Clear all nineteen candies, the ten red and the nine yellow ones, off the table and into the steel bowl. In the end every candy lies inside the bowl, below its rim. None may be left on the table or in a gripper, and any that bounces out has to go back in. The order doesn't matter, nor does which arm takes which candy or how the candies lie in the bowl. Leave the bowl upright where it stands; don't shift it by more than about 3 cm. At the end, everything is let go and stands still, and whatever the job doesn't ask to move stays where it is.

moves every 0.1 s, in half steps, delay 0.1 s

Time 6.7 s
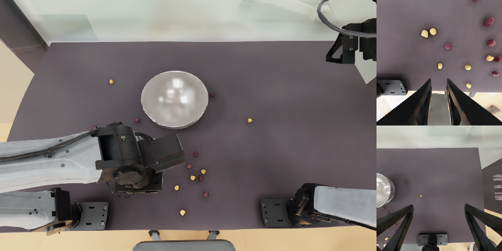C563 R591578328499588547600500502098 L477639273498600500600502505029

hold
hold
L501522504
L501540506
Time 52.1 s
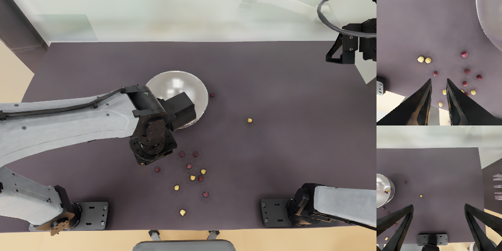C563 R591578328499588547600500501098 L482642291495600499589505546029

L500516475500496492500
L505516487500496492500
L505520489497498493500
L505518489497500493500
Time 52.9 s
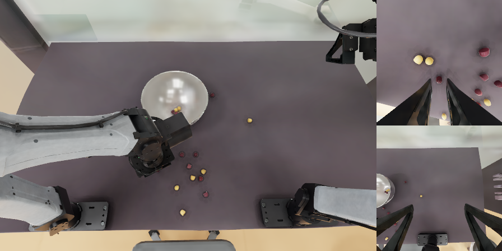C563 R591578328499588547600500501098 L481650288497600501588502547029

L503514488
L505512489
L505506489
L504502491
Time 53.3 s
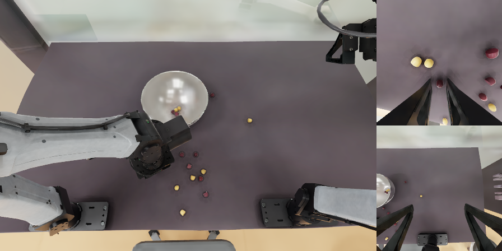C563 R591578328499588547600500501098 L481653288497600501588503547029

L506498493
L506496493
L508496494
L506496493
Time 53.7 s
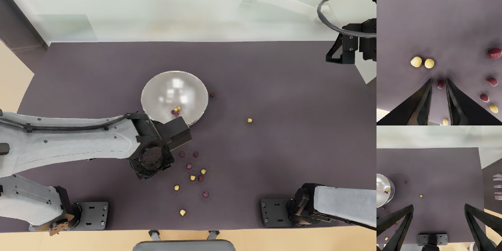C563 R591578328499588547600500501098 L481653287497600500588503547029

L505496495
L505496497
L504496499
L502496499
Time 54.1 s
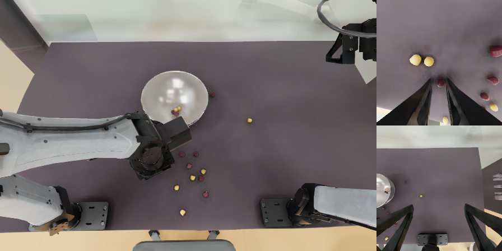C563 R591578328499588547600500501098 L481653287498600499588503547029

L502498500
hold
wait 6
L501498502500500500479
L501498502500500500479
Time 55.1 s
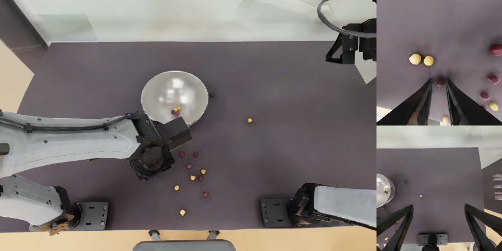C563 R591578328499588547600500501098 L482653286498600498588503547017

L501498502502500500491
hold
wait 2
L501458506
L499418512
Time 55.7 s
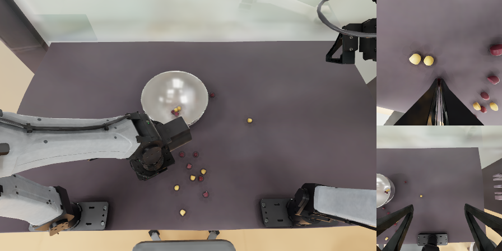C563 R591578328499588547600500501098 L481652286496600497588505547007

L513392542509500498500
L525392569514500495500
L520402583513500499500
L515408586512502503500
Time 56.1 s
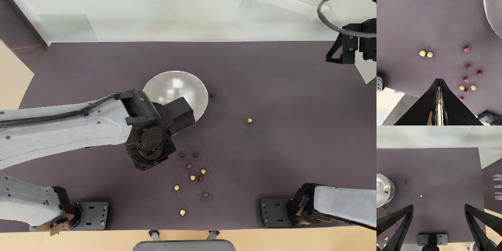C563 R591578328499588547600500501098 L484633293498600501587501549007

L510446562507504504500
L504482536505506505500
L494504515500506508500
L495506511501504506500
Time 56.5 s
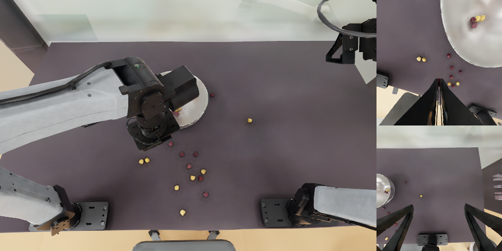C563 R591578328499588547600500501098 L485626299498600504588500548007

L497506512
L497504512
L498504510
L496502507
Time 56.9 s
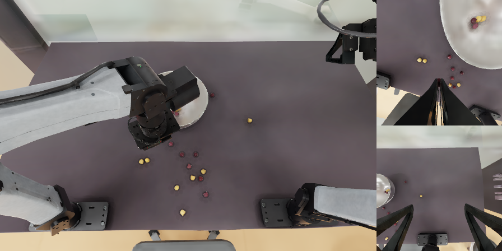C563 R591578328499588547600500501098 L485627300497600505588501547007

hold
hold
hold
hold
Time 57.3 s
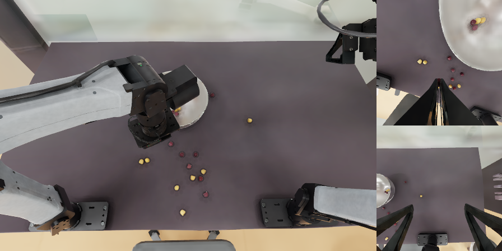C563 R591578328499588547600500501098 L485627300496600505588501547007

L508492527
L516482555501500502500
L522480573504500501500
L521484577505502503500
L521486577507504504500
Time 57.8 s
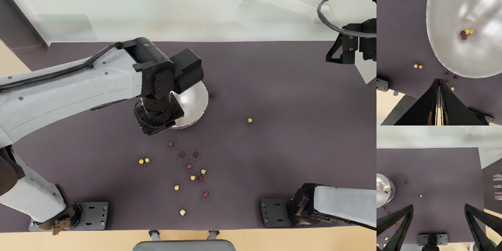C563 R591578328499588547600500501098 L488624311495600506587502549007

L519490576507504504500
L516512574509504504500
L512534571509502506500
L512546564507502506500
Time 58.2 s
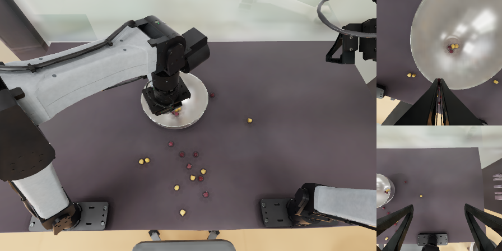C563 R591578328499588547600500501098 L491625323493599509588502548007

L512556562507502504500
L511558560509502504500
L510556554507502504500
L506540536505502503500
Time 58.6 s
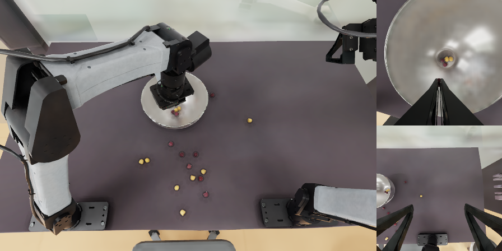C563 R591578328499588547600500501098 L493635333490599513588502548007

L505532530
L507528530
L509530531504502501500
L507530524
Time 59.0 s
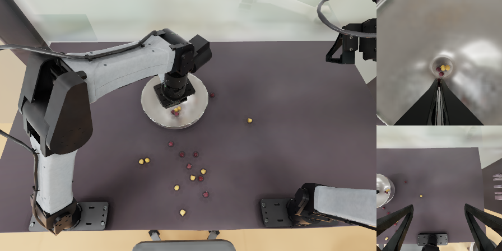C563 R591578328499588547600500501098 L493640338489598514588503548007

L506524520
L506516518
L506514518
L506516518
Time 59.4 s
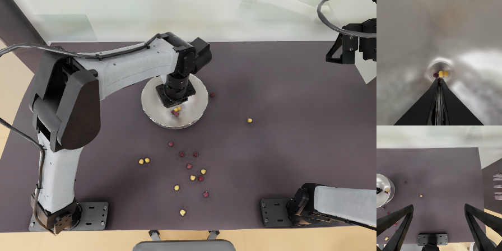C563 R591578328499588547600500501098 L494643340489598514588504547007

L506518518504500499500
L507516516
L504512511
L504508507
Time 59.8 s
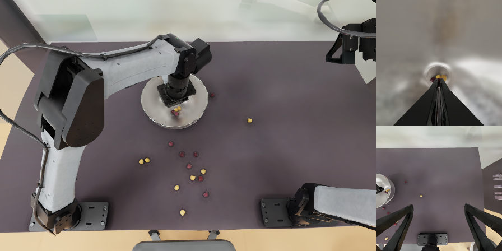C563 R591578328499588547600500501098 L494645342489598515588503547007

L503504505
L503504505
L503504505
L503504505
L501504502
